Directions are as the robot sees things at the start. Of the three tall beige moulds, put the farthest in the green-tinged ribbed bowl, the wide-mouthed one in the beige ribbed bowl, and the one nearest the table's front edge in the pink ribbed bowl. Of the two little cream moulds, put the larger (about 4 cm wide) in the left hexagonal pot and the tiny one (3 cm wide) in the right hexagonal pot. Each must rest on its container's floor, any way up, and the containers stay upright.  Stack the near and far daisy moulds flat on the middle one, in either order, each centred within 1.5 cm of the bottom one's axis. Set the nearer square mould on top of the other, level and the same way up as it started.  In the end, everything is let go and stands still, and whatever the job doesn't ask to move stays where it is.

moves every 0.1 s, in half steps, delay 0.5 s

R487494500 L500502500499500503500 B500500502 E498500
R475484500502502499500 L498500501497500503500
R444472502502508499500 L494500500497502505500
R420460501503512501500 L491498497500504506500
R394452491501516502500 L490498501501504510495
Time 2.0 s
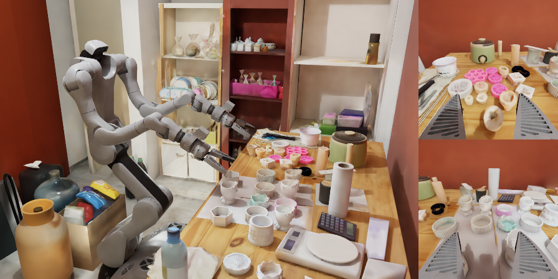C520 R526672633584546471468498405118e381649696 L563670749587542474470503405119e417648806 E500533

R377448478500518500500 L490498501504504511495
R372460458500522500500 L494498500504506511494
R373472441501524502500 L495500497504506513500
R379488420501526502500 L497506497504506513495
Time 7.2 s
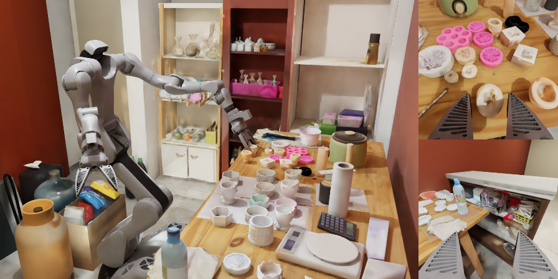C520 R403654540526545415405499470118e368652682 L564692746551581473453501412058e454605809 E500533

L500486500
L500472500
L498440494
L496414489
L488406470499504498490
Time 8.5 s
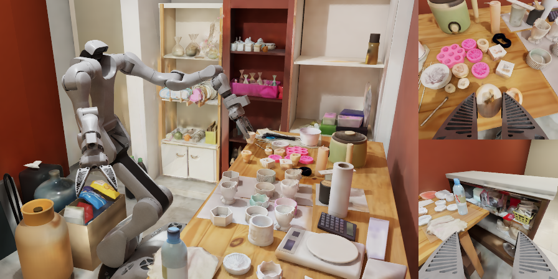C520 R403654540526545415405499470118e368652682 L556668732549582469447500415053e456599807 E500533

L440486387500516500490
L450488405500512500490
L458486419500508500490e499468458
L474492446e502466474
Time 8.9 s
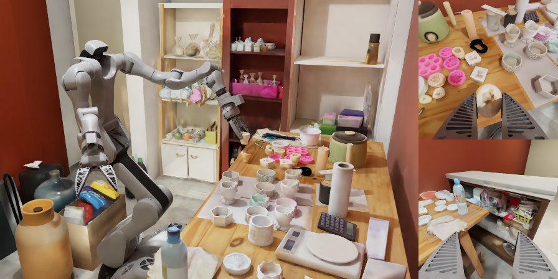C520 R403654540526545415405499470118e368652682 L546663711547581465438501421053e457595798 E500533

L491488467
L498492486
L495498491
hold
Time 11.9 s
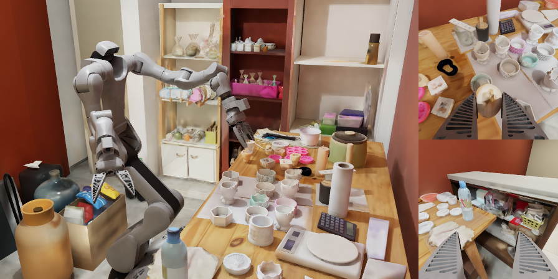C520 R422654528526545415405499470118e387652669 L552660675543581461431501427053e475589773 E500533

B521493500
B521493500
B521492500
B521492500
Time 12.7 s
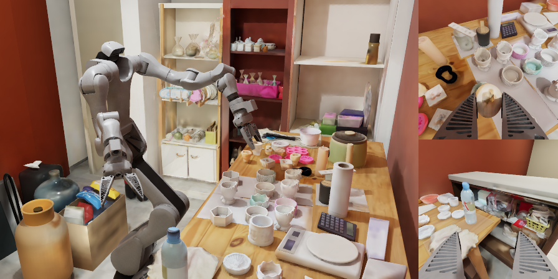C520 R430654522526545415405499470118e395652664 L560660669543581461431501427053e483589767 E500533

B520492500
B520492500
B521493500
B521493500
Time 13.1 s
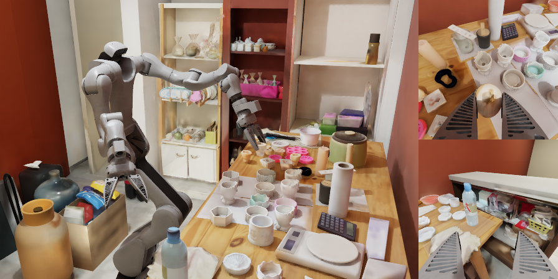C520 R434654519526545415405499470118e399652661 L564660666543581461431501427053e487589765 E500533

B521493500
B521492500
B521492500
B521492500
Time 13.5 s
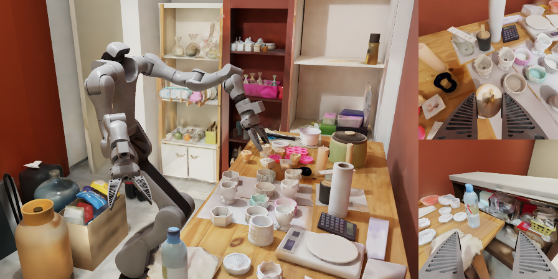C520 R438654516526545415405499470118e403652658 L568660663543581461431501427053e491589762 E500533

B521492500
B521492500
B521492500
B520492500
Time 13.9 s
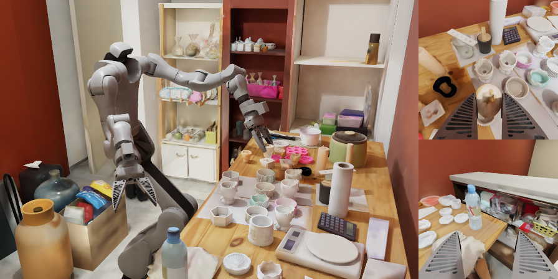C520 R442654513526545415405499470118e407652655 L572660660543581461431501427053e495589759 E500533

B520492500
B520492500
B521493500
B521493500
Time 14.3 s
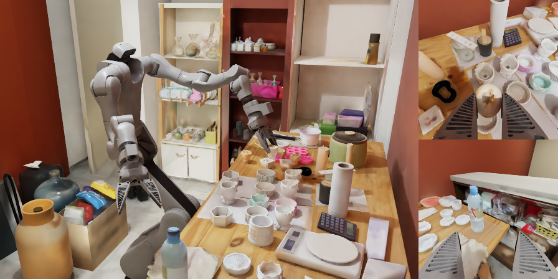C520 R446654510526545415405499470118e411652652 L576660657543581461431501427053e499589756 E500533

B521493500
B521492500
B521492500
B521492500
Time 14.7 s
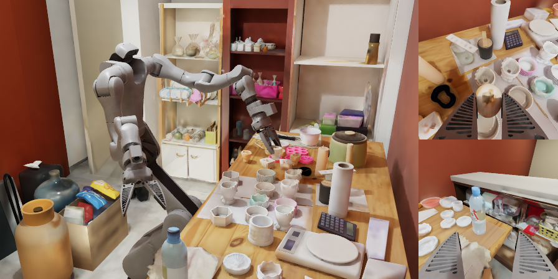C520 R450654507526545415405499470118e415652649 L580660654543581461431501427053e503589753 E500533

B521492500
B521492500
B520492500
B520492500
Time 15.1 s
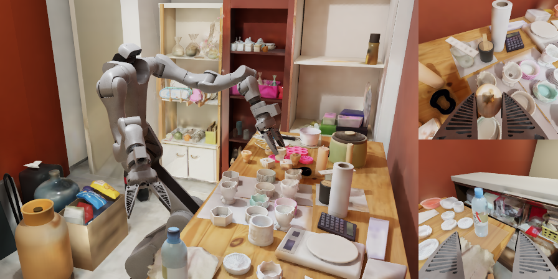C520 R454654505526545415405499470118e419652646 L584660652543581461431501427053e507589750 E500533

B520492500
B521493500
B521493500
B521493500
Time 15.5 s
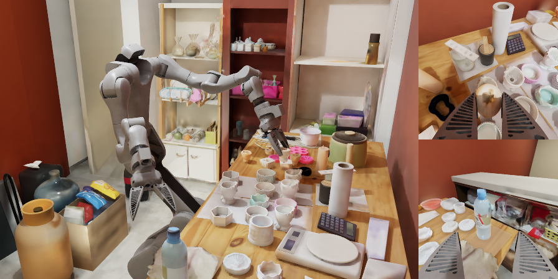C520 R458654502526545415405499470118e423652643 L588660649543581461431501427053e511589747 E500533

B521492500
B521492500
B521492500
B521492500
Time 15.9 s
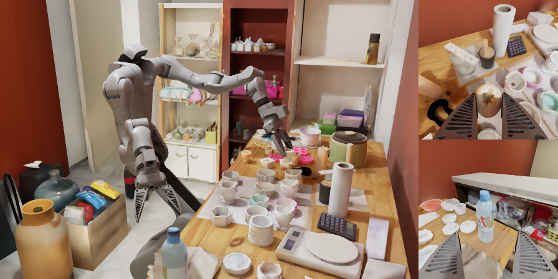C520 R462654499526545415405499470118e427652640 L592660646543581461431501427053e515589744 E500533

B521492500
B520492500
B520492500
B520492500
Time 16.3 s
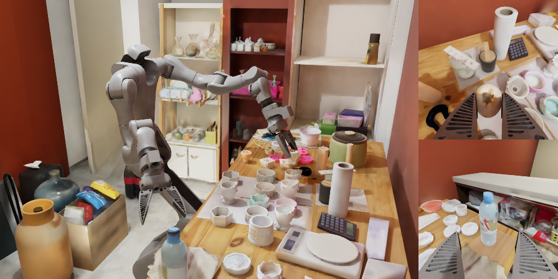C520 R467654496526545415405499470118e432652637 L597660643543581461431501427053e520589741 E500533

B520493500
B521493500
B521493500
B521492500
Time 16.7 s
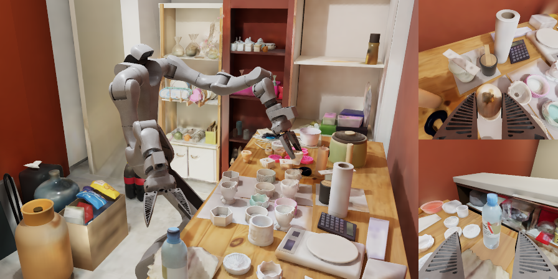C520 R471654493526545415405499470118e436652634 L601660640543581461431501427053e524589738 E500533

B521492500
B521492500
B521492500
B521492500
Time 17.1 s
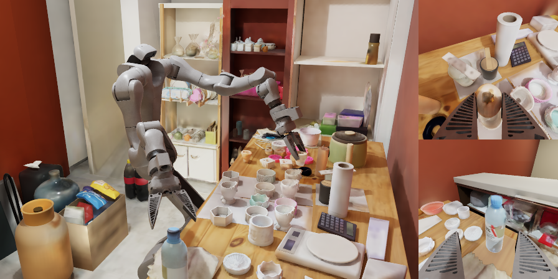C520 R475654490526545415405499470118e440652632 L605660637543581461431501427053e528589736 E500533

B521492500
B520492500
B520492500
B520493500
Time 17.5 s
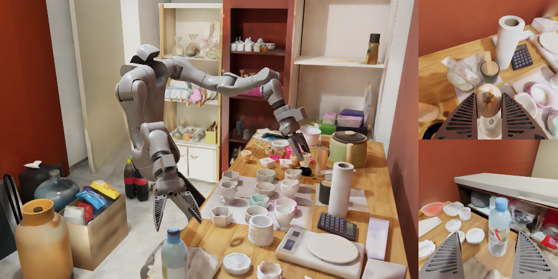C520 R479654487526545415405499470118e444652629 L609660634543581461431501427053e532589733 E500533

B521493500
B521493500
B521492500
B521492500
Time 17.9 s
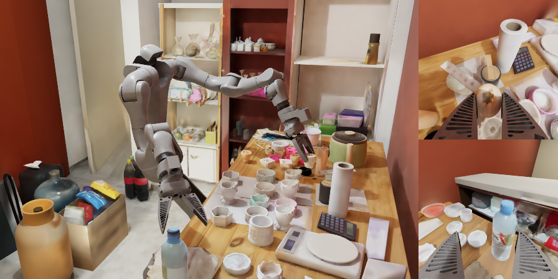C520 R483654484526545415405499470118e448652626 L613660631543581461431501427053e536589730 E500533

B521492500
B521492500
B521492500
B520492500
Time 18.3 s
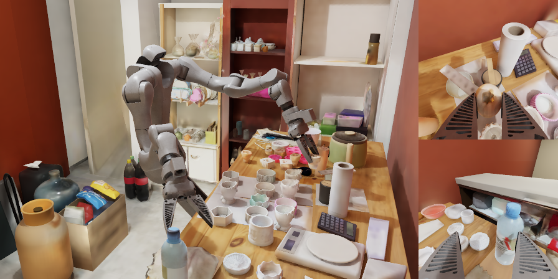C520 R487654482526545415405499470118e452652623 L617660629543581461431501427053e540589727 E500533

B516494500
B511495500
B506497500
hold
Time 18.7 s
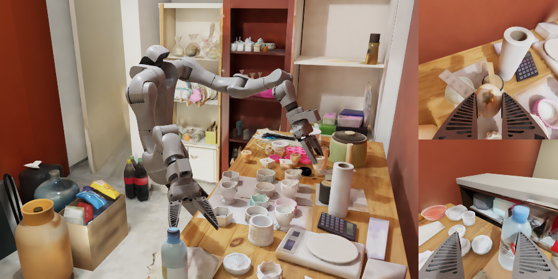C520 R491654479526545415405499470118e456652620 L621660626543581461431501427053e544589724 E500533

hold
hold
L500484500498502501490
L500468500
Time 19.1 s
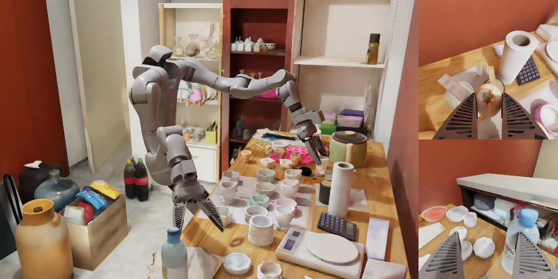C520 R494654476526545415405499470118e459652618 L624660624543581461431501427053e547589722 E500533

L501430502500504500490
L500402500500508500490e506418500
L487384492500510500490e506396504
L486372496499508498490
L465394489501508496490
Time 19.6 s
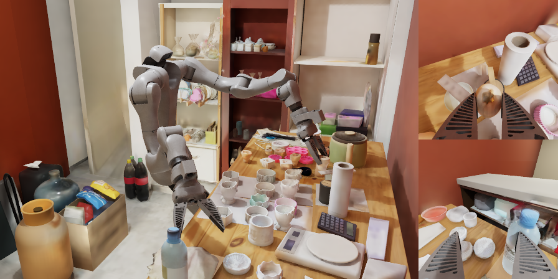C520 R494654476526545415405499470118e459652618 L624657623542581460431500428053e547586722 E500533

L446424482501510496490
L416468469501514497490
L401498463501514497490
L396546461500516500490
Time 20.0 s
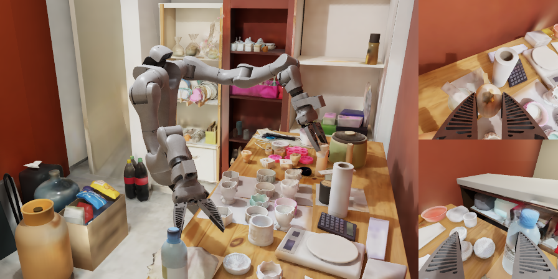C520 R494654476526545415405499470118e459652618 L619637621538582456426499433053e548573722 E500533

L400574459498516501490e508548516
L413602468501516502490e505548522
L433606476500514500490
L441618480500512500490
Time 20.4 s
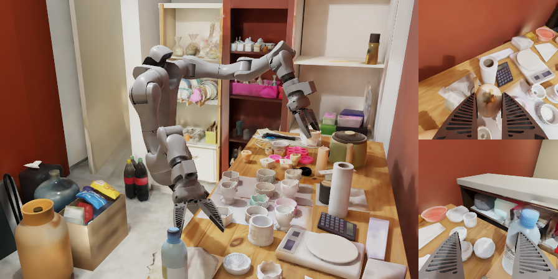C520 R494654476526545415405499470118e459652618 L604628615536581454421501439053e548569724 E500533

L439626480501512502490
L448610483501510502490e498536507
L456590487499508503490e498518507
L487546492
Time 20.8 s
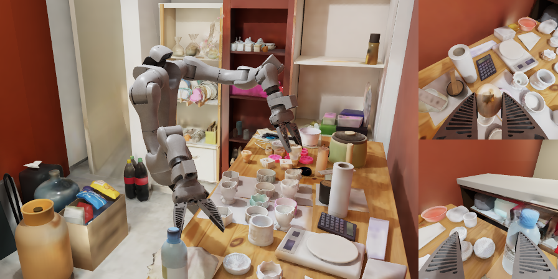C520 R494654476526545415405499470118e459652618 L587645608531581450414501448053e549581725 E500533

L490532495
L492518496
L495508497
hold
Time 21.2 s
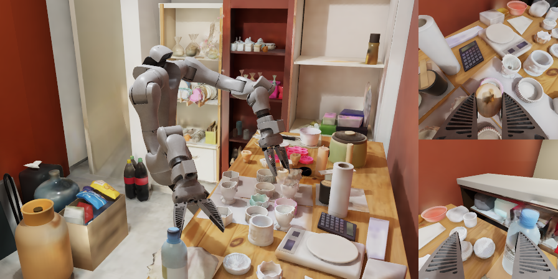C520 R494654476526545415405499470118e459652618 L575668604526581448411500455053e548591726 E500533

hold
hold
L508502487
L517504473
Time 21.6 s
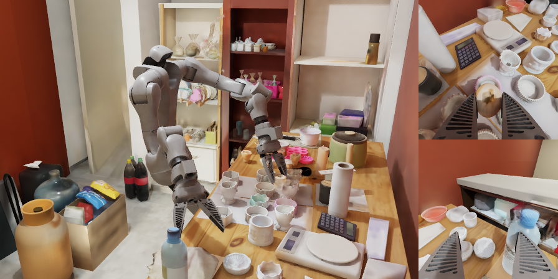C520 R494654476526545415405499470118e459652618 L574671604526581448411500455053e548593726 E500533

L530520452
L538536437
L527552453
L516560472
L510554491
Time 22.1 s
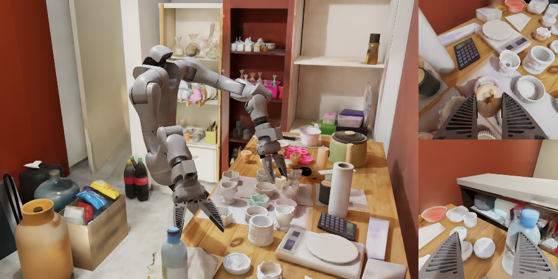C520 R494654476526545415405499470118e459652618 L575673601526581447410500456053e547592723 E500533

L501540497
L502526499
L503520501
L503510501502500499514
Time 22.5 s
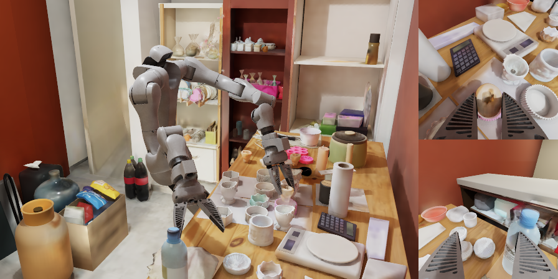C520 R494654476526545415405499470118e459652618 L581683592526581447410500456053e544591713 E500533

L503504503502500499508
L503500501500500500505
L503502503
L503502503
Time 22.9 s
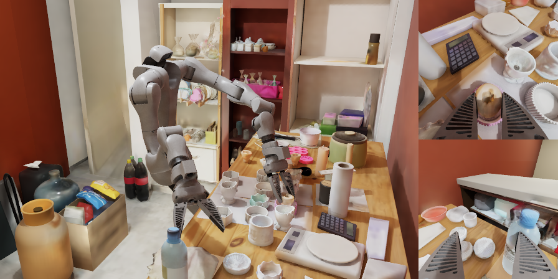C520 R494654476526545415405499470118e459652618 L581689591526581447410500456053e543593711 E500533

hold
hold
hold
hold
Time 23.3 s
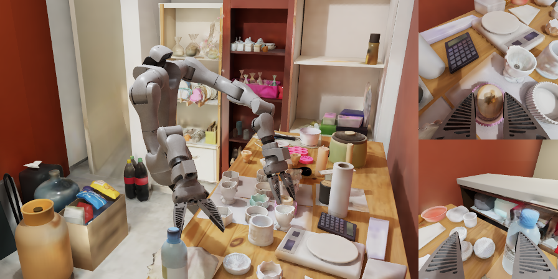C520 R494654476526545415405499470118e459652618 L581689591526581447410500456061e543593711 E500533

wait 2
L500486500
L500470500
L503438508500498500500
L505416515502496499500
L514418542503490501500
L519430565505486503500
L530460597508482504500
L532478616508480504500
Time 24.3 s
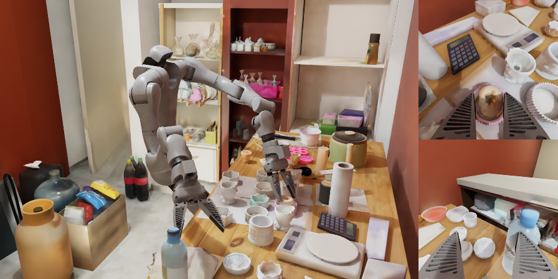C520 R494654476526545415405499470118e459652618 L581683592527581448411500455061e544591713 E500533

L536496629508474506500
L537504631509472508500
L538506628507470508506e515430584
L552492630506466506506
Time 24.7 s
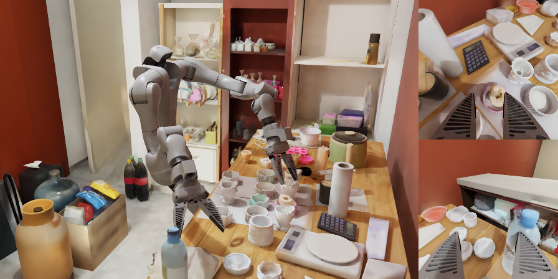C520 R494654476526545415405499470118e459652618 L585669604530583453415501447061e547589722 E500533

L564474630506464504506
L557478627506464504500e495406561
L554478625504464505500e489416556
L555470621504464505500
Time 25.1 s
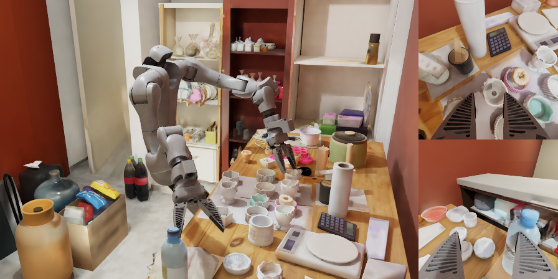C520 R494654476526545415405499470118e459652618 L588672630532588465426500433062e549586737 E500533

L551478622504466507506
L545486622503468509506
L543492625503468509505
L546498626503470508500
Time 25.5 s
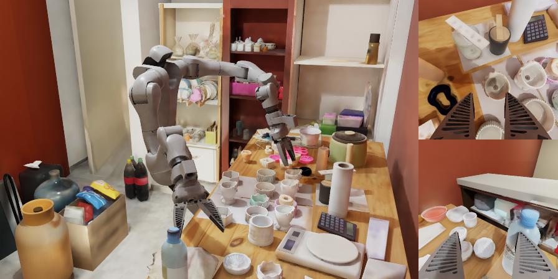C520 R494654476526545415405499470118e459652618 L597671657534591478445501416067e549570750 E500533

L544510620500474506500
L535526619501476508500
L526538599501480508500e492492520
L521544575502486506500e496490506
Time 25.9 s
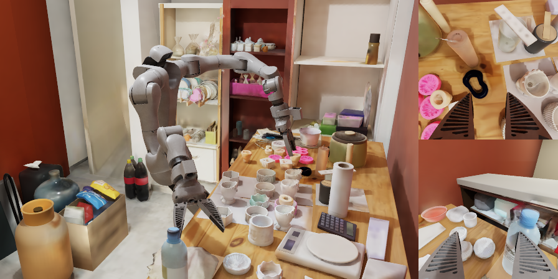C520 R494654476526545415405499470118e459652618 L605670682531594489465501406072e546562760 E500533

L524516541498492501500
L517512526
L507510515
L501506508e500490494
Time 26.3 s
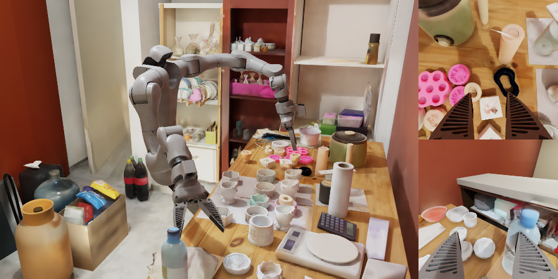C520 R494654476526545415405499470118e459652618 L611676705527596496481501402073e543561767 E500533

Le502488493
L508488493
L504492492
L501496496
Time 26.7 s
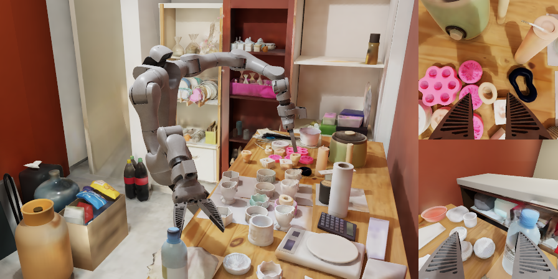C520 R494654476526545415405499470118e459652618 L615679711527596496484500401073e543561768 E500533

hold
hold
hold
hold
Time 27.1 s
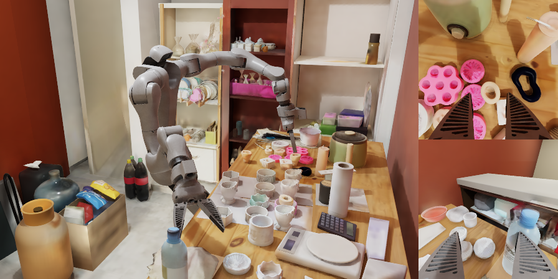C520 R494654476526545415405499470118e459652618 L615679712527596496484501401073e543560768 E500533

hold
L502514499500498500500
L505528496
L506544498
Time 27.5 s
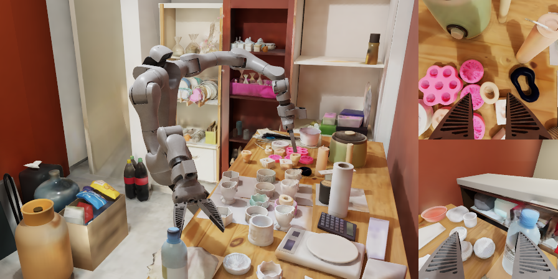C520 R494654476526545415405499470118e459652618 L615679711527596496484500401073e543560767 E500533

L509554501e514512472
L505548503e512506473
L511524496
L509514497
L505516503
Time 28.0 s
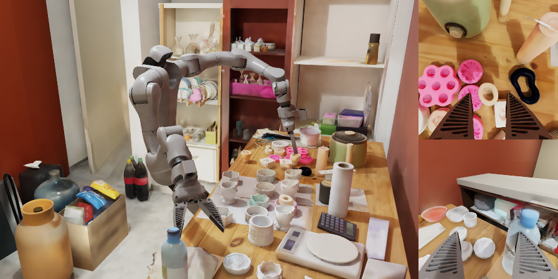C520 R494654476526545415405499470118e459652618 L616683710527596495485499401073e544561766 E500533

L503510503
L501506504
L501504502
L501504502
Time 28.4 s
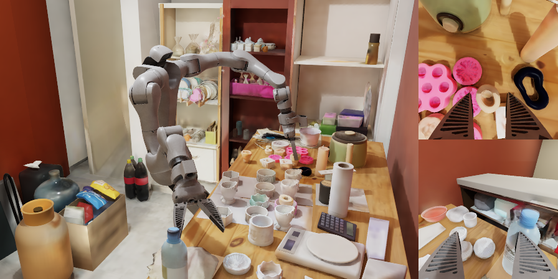C520 R494654476526545415405499470118e459652618 L616690710527596496485499401073e546563762 E500533

L501502502
hold
hold
hold
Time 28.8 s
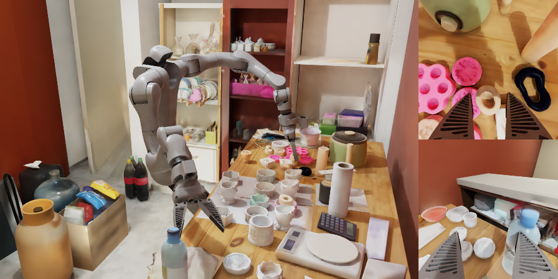C520 R494654476526545415405499470118e459652618 L617691710527596496485500401073e546563762 E500533

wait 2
L500502500500500500466
L500502500500500500466
L500500500500500500483
L500500500500500500490
L500500500500500500490
L500500500500500500490
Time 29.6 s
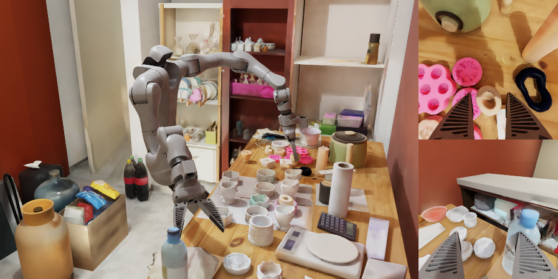C520 R494654476526545415405499470118e459652618 L617691711527596496485500401056e546563762 E500533

L500486500
L500470500
L491440492500502500490
L482418483500504500490
L459422459500512500490
L436436441500518500490e484450508
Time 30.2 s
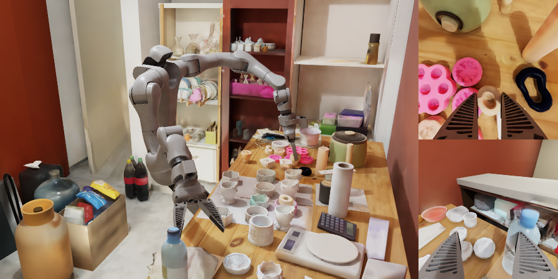C520 R494654476526545415405499470118e459652618 L617691711527596496485500401050e545562762 E500533

L414460423498528501490e486456502
L409472414497532499490
L402488412497536499490
L400498415499536498490
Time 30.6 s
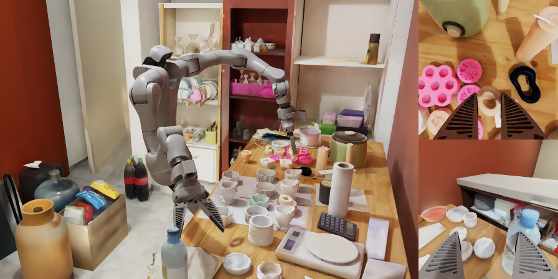C520 R494654476526545415405499470118e459652618 L612678708527596497481502402050e543557764 E500533

L400498413499534498490e503472463
L403498416500532500490e505466450
L423494426499524498490
L434500440499518498490
